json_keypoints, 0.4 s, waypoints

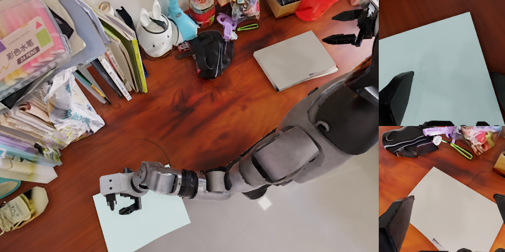R 170 -269 183, 72 34 -61, 41 -91 -3, 81. L 159 469 20, 14 66 -74, 88 -42 -21, 80. Camera 34 315 701, 25 -18 -95, -59 -81 0
{"right": {"points": [83.2, -309.0, 256.2, 149.1, -222.3, 184.7, 190.2, -315.0, 182.1]}, "left": {"points": [142.1, 389.2, 108.5, 202.8, 447.7, 9.6, 114.4, 489.5, 30.6]}}

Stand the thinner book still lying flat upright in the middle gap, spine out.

{"left": {"points": [130.4, 414.4, 141.5, 191.8, 474.4, 43.9, 98.1, 507.5, 56.7]}}
